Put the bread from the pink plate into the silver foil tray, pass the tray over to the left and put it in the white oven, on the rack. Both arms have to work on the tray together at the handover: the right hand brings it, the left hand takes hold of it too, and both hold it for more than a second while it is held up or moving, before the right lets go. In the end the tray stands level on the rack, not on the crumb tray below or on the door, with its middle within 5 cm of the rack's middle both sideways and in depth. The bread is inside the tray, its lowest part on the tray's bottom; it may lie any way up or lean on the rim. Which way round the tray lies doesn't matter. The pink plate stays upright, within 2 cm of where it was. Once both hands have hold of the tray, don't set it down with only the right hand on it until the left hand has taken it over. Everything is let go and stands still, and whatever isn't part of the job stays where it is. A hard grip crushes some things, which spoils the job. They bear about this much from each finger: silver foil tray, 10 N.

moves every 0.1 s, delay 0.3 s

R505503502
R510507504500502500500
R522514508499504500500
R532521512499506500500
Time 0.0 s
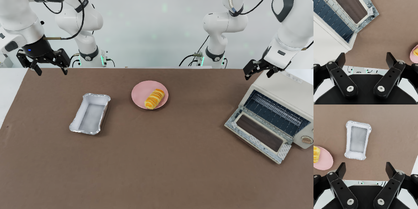C554 R415638380502600507400503496087e403583494 L605645391501598519401503487087e606585496

R533522513499506500500
R535523518498506499500
R536522521498507499500
R537522523497508498500
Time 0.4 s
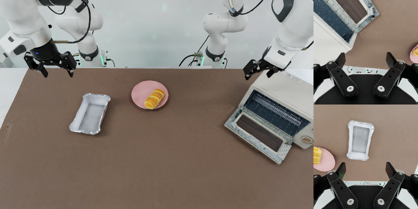C554 R422643381502600508400502499087e404583494 L605645391501598519401503487087e606585496

R530517522497507498500
R531518522497507498500
R532519522497507498500
R536521523497508498500
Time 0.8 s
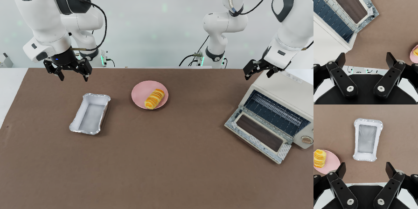C554 R433650384502600507400501504087e405583497 L605645391501598519401503487087e606585496

R530518520498507498500
R531518520498507498500
R531519520498508498500
R535521521497508498500
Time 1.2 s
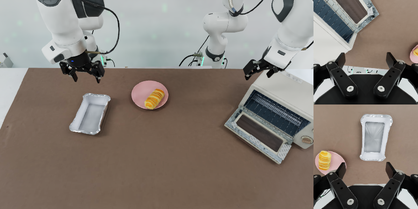C554 R442657389502600506400502510087e406582499 L605645391501598519401503487087e606585496

R529517519497507498500
R530518520497507499500
R531518520497508498500
R535520521498508498500
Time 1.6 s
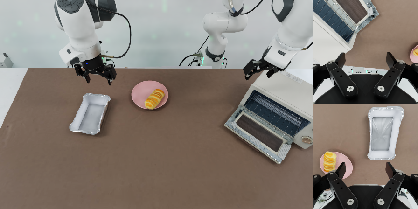C554 R452663392503600505401502515087e408582501 L605645391501598519401503487087e606585496

R528516519498507498500
R529517518498507498500
R531518517498508498500
R535521518498508498500
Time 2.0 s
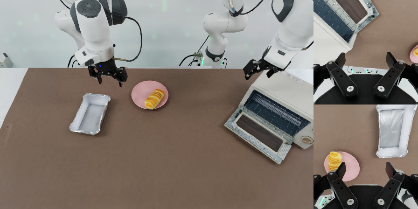C554 R462669397503600504402502521087e409582501 L605645391501598519401503487087e606585496

R529518515498507498500
R532521515498507498500
R533523513499507498500
R538526514499508498500
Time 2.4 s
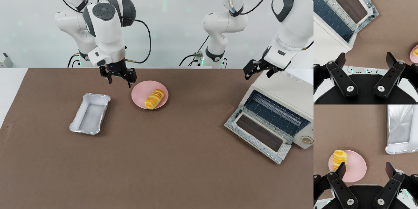C554 R471675401504600502404503526087e410582502 L605645391501598519401503487087e606585496

R532522511500507498500
R533524510499507498500
R533525509499507499500
R537528510499508499500
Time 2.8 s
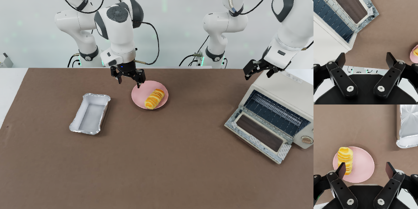C554 R481680406505600500405504532087e412582501 L605645391501598519401503487087e606585496

R529523508499506500500
R529525507498506500500
R528526505498506500500
R528527505498507500500
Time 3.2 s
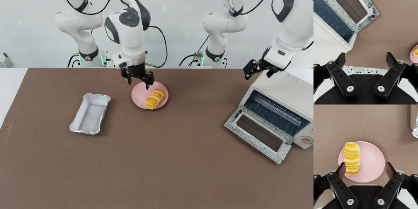C554 R491687410506600500408506538087e414583498 L605645391501598519401503487087e606585496

R522523504498505500500
R519522503498505500500
R516519501498504500500
R514517500498504501500
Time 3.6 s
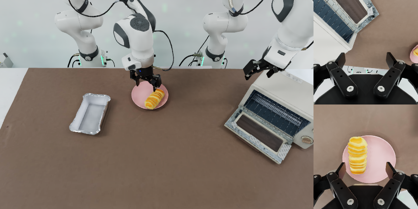C554 R498694413506600499410506543087e416584494 L605645391501598519401503487087e606585496

R513515500498504501500
R512513500498503500500
R511510499498503500500
R510509498
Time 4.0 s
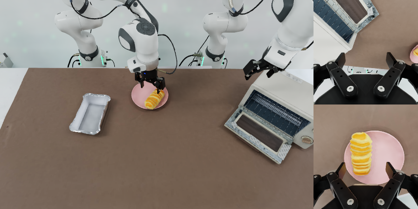C554 R502698414506600499412506546087e418586491 L605645391501598519401503487087e606585496

R510509498
R510509498499502500500
R510508498
R508506497
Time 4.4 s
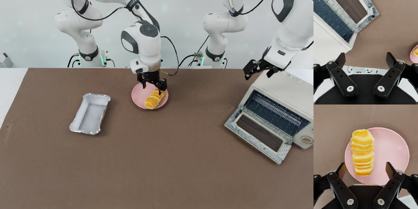C554 R504701415506600498412506548087e419586489 L605645391501598519401503487087e606585496

R507503496
R506502495
R505501495
R505501495
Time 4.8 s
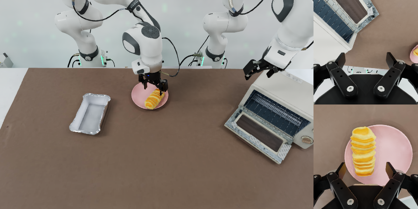C554 R505703416506600498413506549087e420587488 L605645391501598519401503487087e606585496

R505501495
R504502496
R503502497
R501501498
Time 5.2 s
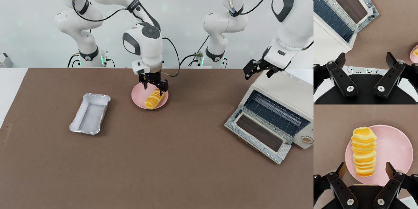C554 R506702415506600498413506549087e420587487 L605645391501598519401503487087e606585496

hold
hold
hold
hold
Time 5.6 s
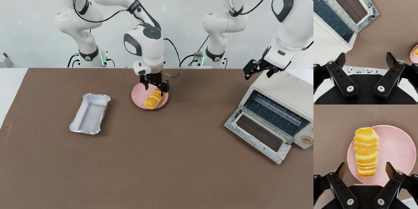C554 R507703415506600497413506549087e420587486 L605645391501598519401503487087e606585496

R498499500
hold
hold
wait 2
R499503501
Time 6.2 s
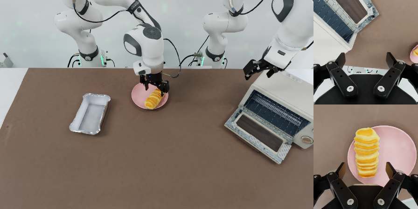C554 R507703414506600497413507549087e420587486 L605645391501598519401503487087e606585496

R499507501
R500517501
R500526501
R502533500
R502537500
R502532500
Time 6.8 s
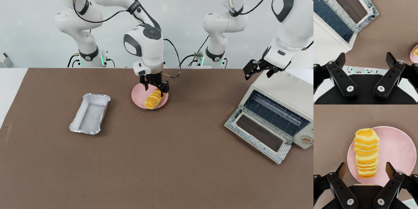C554 R507705414506600497413507549087e421588485 L605645391501598519401503487087e606585496

R502526500
R501517500
R500509500
R499505500499501500461
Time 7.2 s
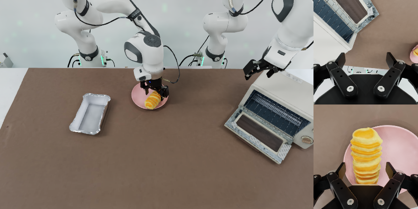C554 R507714414506600497413506549087e422590481 L605645391501598519401503487087e606585496

R499503500499501500461
R499503500499501500462
R499503500499501500478
R499503501499500500493
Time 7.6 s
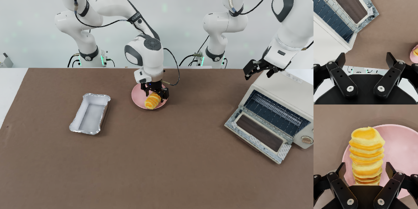C554 R508715414506600497413507549071e423591479 L605645391501598519401503487087e606585496

R498503501
R498502502
R498501502
R498501502
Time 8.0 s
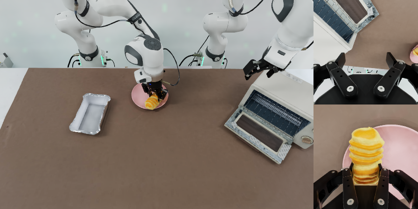C554 R508716414506600496413507549049e423591479 L605645391501598519401503487087e606585496

R498500501
hold
hold
R499495501
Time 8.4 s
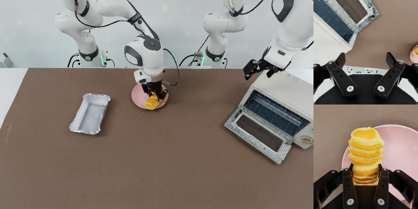C554 R507716414506600496413507549049e423590480 L605645391501598519401503487087e606585496

R499490501
R498478502
R497465502
R490453501
R485445500501499500500
R474450495502496500500
R464459491502494500500
R464472491502494500500
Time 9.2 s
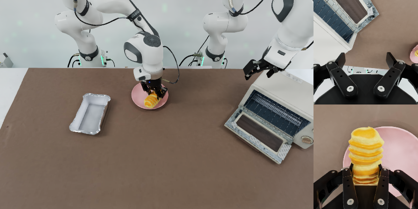C554 R506709414505600495414507550049e421589484 L605645391501598519401503487087e606585496

R460483491502494499500
R458489492503493499500
R455490492503492499500
R466489495502494499500
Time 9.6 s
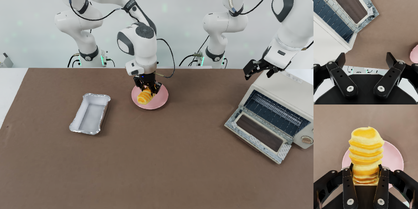C554 R496700409504600495411505546049e417585490 L605645391501598519401503487087e606585496

R466488495502494499500
R465487495502494499500
R460487493502493499500
R468487495502494499500
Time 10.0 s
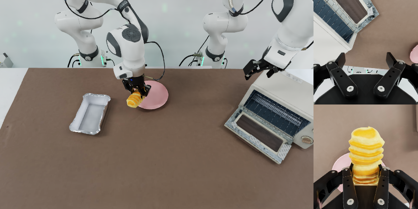C554 R484700405503600496409504541049e414584493 L605645391501598519401503487087e606585496

R466488494502494498500
R465488495502493498500
R460488493502492498500
R469488495502494498500
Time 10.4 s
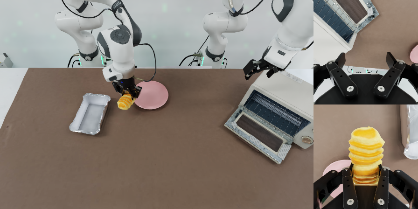C554 R473699401501600497407502536049e412584494 L605645391501598519401503487087e606585496

R468487495502494498500
R467487495502494498500
R462487493502493498500
R470488495502494498500
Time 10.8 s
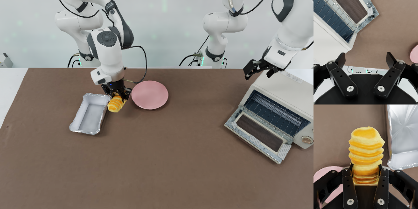C554 R461699397500600498405501531049e410583495 L605645391501598519401503487087e606585496

R468488494502494498500
R467488493502493498500
R464488492502492499500
R470488494501494499500
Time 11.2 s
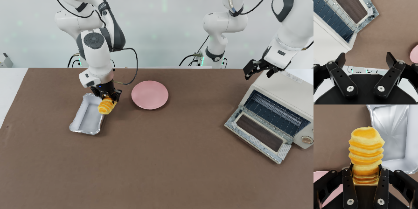C554 R450698394500600498404500526049e409583496 L605645391501598519401503487087e606585496

R473488494501494499500
R478487495501494499500
R480487495501494499500
R481487495501495499500
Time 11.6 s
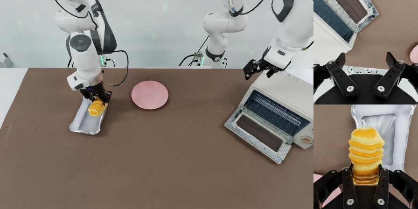C554 R440698391500600499402500522049e407583496 L605645391501598519401503487087e606585496

R484487496501495499500
R487488496501496499500
R492488497501496499500
R493488497501497499500
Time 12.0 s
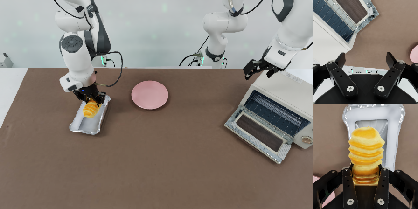C554 R434698389500600500402500519049e407583496 L605645391501598519401503487087e606585496

R493488497501496499500
R492488496500496499500
R490488496500496500500
R493488496500497500500
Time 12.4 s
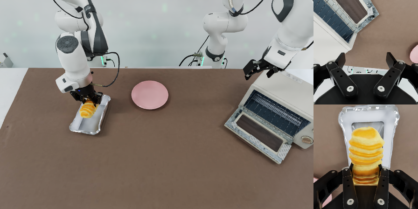C554 R432697389500600500402500517049e406583495 L605645391501598519401503487087e606585496

R495488497
R497488498
R498489498501497499500
R498489498501497499500
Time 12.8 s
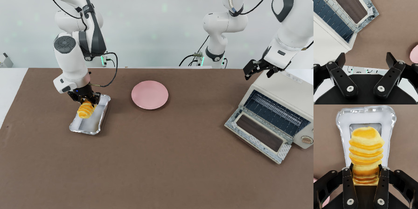C554 R430697388499600500401500517049e406583495 L605645391501598519401503487087e606585496

R498489498
R499490498
R501493499
R502496501
R504499502
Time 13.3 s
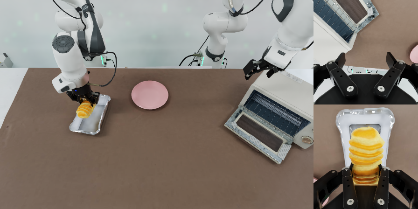C554 R429695388499600500401499514049e406583496 L605645391501598519401503487087e606585496

R504501502
R503502502
R502502501
hold
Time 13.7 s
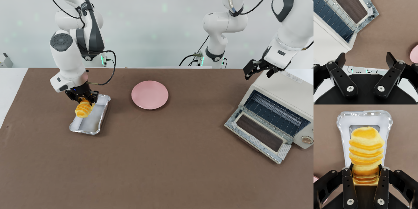C554 R429694387499600500401499514049e406583496 L605645391501598519401503487087e606585496

hold
hold
hold
hold
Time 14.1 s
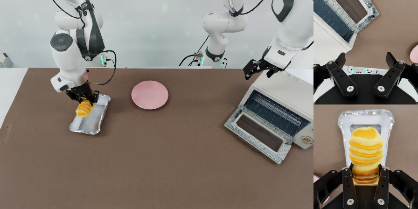C554 R430694388500600500401500514049e406583496 L605645391501598519401503487087e606585496

R500508500
R500513500
R500527499
R501539497
R501547495
R501551494
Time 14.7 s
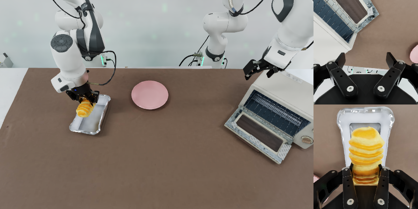C554 R429696389500600501401500514049e406583495 L605645391501598519401503487087e606585496

R502546492
R501540492
R501530491
R500523491
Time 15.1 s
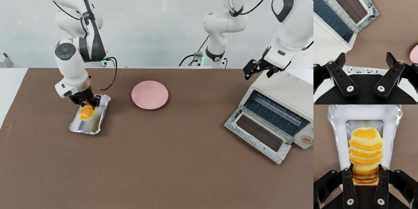C554 R429708390501600501401501514049e406584491 L605645391501598519401503487087e606585496

R500515492
R499510492
R499507492498500502523
R499506493498500502523
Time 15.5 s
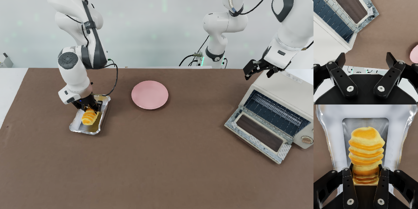C554 R430715390502600502401502514049e406585487 L605645391501598519401503487087e606585496

R499506493498500502523
R499506494499500502510
R499506496
R500504497
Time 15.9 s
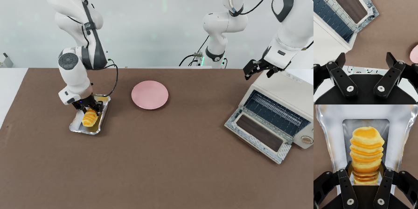C554 R430715389502600500401502514072e406585486 L605645391501598519401503487087e606585496

R501502497
R501499498
R501497498
R501497498
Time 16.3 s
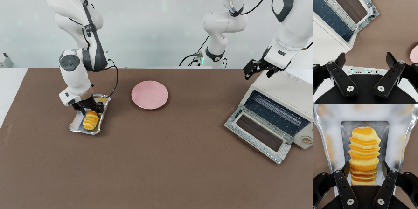C554 R429717388500600500401500514072e406586485 L605645391501598519401503487087e606585496

R501498499
R501494501
R500490502
R500477502
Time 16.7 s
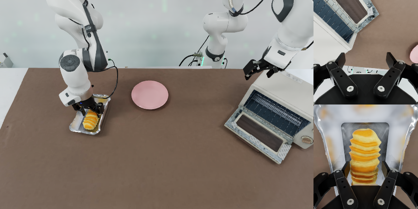C554 R429716387500600499401501514072e406586484 L605645391501598519401503487087e606585496

R499465503
R493458505500500497500
R487455509499500493500
R476463513498500487460
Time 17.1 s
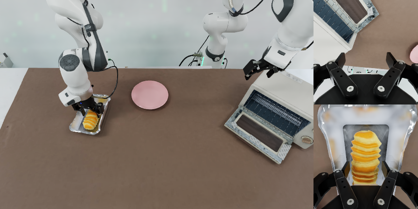C554 R430714386500600500401500514072e406585486 L605645391501598519401503487087e606585496

R469473516498499484460
R469483517498499485460
R473490518498499486470
R481493518498499487487
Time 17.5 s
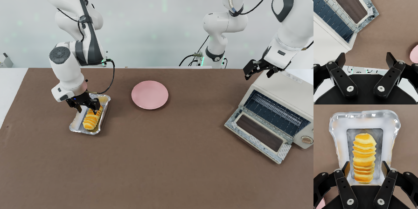C554 R426704385508600499401508515056e405584490 L605645391501598519401503487087e606585496

R487493517498499488494
R489492516498499489500
R491491515498499490500
R494490514498499491500
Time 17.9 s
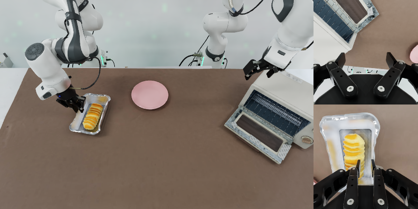C554 R417703386519598498403519515026e403583493 L605645391501598519401503487087e606585496

R495490514498499492500
R495490514497499492500
R495490514497499492500
R497490514498499493500
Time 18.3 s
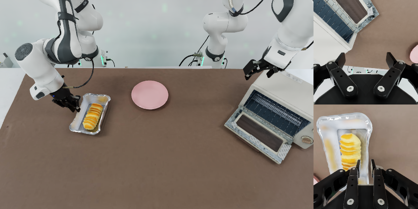C554 R414703387524597497404524515026e402583493 L605645391501598519401503487087e606585496

R499490514498499494500
R502491513498498495500
R504491513498498495500
R504491513498499495500
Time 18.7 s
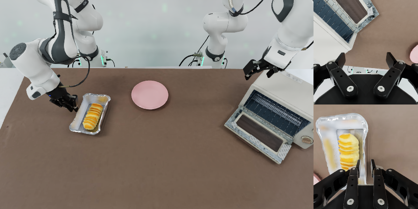C554 R411703387527596497405528515026e401583494 L605645391501598519401503487087e606585496

R504491512498499496500
R502491511498499497500
R501493508
R500495505
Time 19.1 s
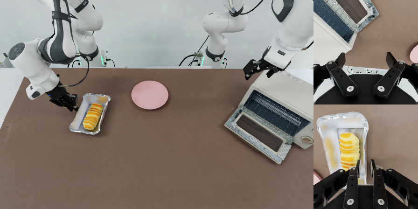C554 R412703388530595497406530514026e401583495 L605645391501598519401503487087e606585496

R500499502
hold
R500503497
R500503496
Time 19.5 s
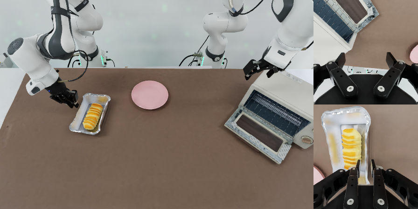C554 R412700391531595495406532513026e401582499 L605645391501598519401503487087e606585496

R500503496
R500503496
R500503496
R500503496
R500503496
R500502496
R500502496
R500501496
R500500497
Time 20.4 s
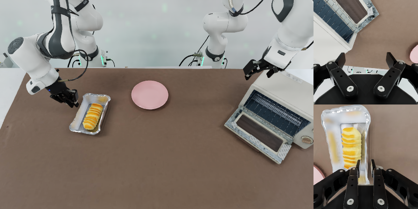C554 R412700391531595496406532513026e401582499 L605645391501598519401503487087e606585496

R500500498
hold
hold
hold
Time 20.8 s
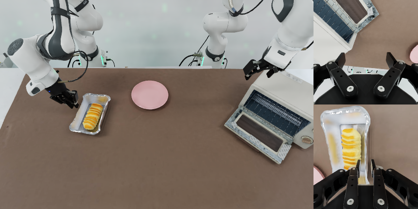C554 R412701390531595496406532513026e401582498 L605645391501598519401503487087e606585496

hold
R502504501
R503508501
R506517501
R509524501
R508523502
R508522502
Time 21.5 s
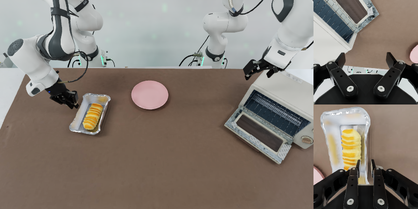C554 R413702390531595495406532513026e401582497 L605645391501598519401503487087e606585496

R508519502
R507516502
R507514503
R506512503
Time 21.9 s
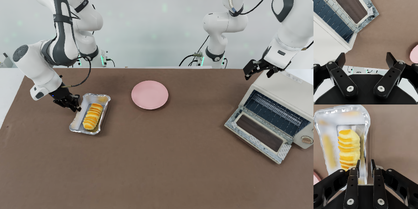C554 R414708389531595496406532514026e401583493 L605645391501598519401503487087e606585496

R506511503
R506511503
R506511503
R505509504
